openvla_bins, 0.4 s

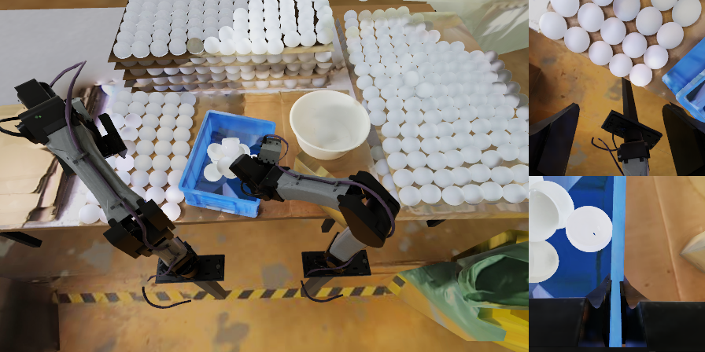R -1 -13 925, 7 -42 90, 98 19 1, 7. L -412 -38 706, -24 10 97, 86 -45 26, 87. Camera 911, 1 -49 -87

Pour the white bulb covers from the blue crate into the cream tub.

127 91 87 138 105 141 0 128 128 128 128 128 128 255
